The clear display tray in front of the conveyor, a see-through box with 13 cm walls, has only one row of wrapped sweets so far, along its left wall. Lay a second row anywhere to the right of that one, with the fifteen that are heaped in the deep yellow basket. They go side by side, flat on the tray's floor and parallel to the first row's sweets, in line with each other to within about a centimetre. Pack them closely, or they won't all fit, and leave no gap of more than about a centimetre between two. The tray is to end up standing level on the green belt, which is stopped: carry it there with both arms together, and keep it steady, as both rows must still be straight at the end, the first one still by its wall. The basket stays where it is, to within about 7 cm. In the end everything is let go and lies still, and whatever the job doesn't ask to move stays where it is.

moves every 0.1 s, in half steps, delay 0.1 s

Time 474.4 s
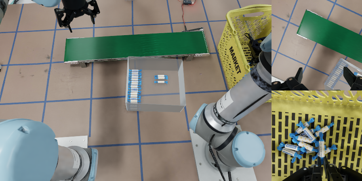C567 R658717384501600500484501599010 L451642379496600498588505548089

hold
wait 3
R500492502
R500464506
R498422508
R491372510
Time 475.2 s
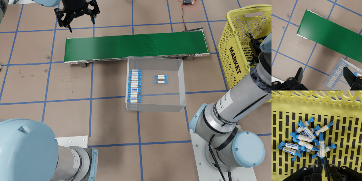C567 R659715384501600500485500599010 L451642379496600498588505548089

R482324507
R470284498
R457256486500500502490
R442242469
R449300471
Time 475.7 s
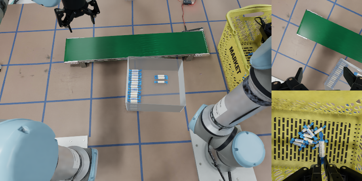C567 R656688385501600500485500599010 L451642379496600498588505548089

R442306461
R438322453
R439336451
R446368455
R462410468
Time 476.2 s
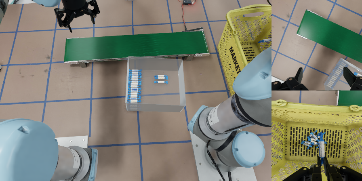C567 R648659379501600500485500599010 L451642379496600498588505548089

R475446481
R485472489
R490486495
R494494498
R496498500
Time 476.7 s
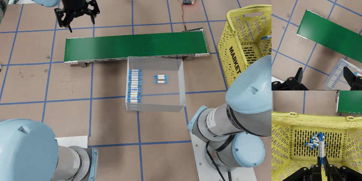C567 R644650376501600500485500599010 L451642379496600498588505548089

hold
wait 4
R494504502
R473510511500502502490
R441522521
R402536531500506502490
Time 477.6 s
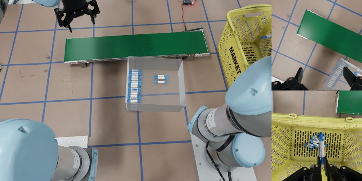C567 R643650376500600500485500599010 L451642379496600498588505548089

R360550537500508500490
R318562538498510500490
R282574532498510500490
R251582519498512500490
R301566507500508500490
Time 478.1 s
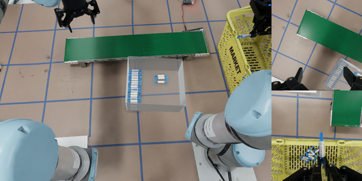C567 R621657382500600500489500599010 L451642379496600498588505548089

R288570491500510500490
R275574472500510500490
R250582451500512500490
R300566453500510500490
R295570435500510500490
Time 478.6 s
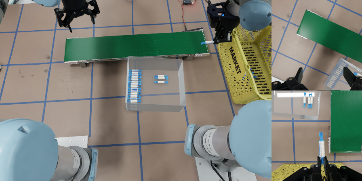C567 R586668381500600500494500600010 L451642379496600498588505548089

R296570417500510500490
R291574397500512500490
R296574383500512500490
R314570376500510500490
R342562381500510500490
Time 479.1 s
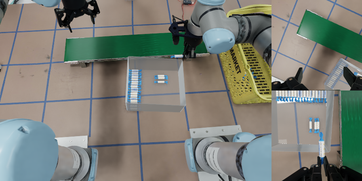C567 R555679368499600500500500600010 L451642379496600498588505548089

R375552395500508500490
R412538419
R445526447
R470514468
R485508483
